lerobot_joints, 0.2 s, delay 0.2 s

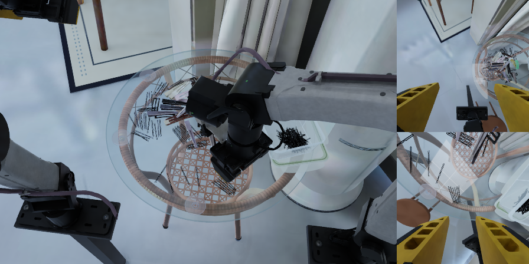R joints 68 95 70 -65 3 21, 119 -42 97, 5 -1 -100, 73 -69 4, 43. L joints 13 77 98 -85 8 13, 273 349 311, 46 -2 -89, -3 -100 1, 94. Camera -199 1 695, 54 7 -84, 12 -99 0
{"right_j1.pos": 67.6, "right_j2.pos": 95.2, "right_j3.pos": 70.5, "right_j4.pos": -65.0, "right_j5.pos": 3.2, "right_j6.pos": 21.1, "right_grip.pos": 45, "left_j1.pos": 12.6, "left_j2.pos": 77.1, "left_j3.pos": 98.3, "left_j4.pos": -84.7, "left_j5.pos": 7.5, "left_j6.pos": 12.6, "left_grip.pos": 100}

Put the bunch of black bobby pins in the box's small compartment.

{"right_j1.pos": 68.8, "right_j2.pos": 98.7, "right_j3.pos": 68.1, "right_j4.pos": -60.7, "right_j5.pos": 0.6, "right_j6.pos": 17.1, "right_grip.pos": 45, "left_j1.pos": 12.6, "left_j2.pos": 77.1, "left_j3.pos": 98.3, "left_j4.pos": -84.7, "left_j5.pos": 7.5, "left_j6.pos": 12.6, "left_grip.pos": 100}
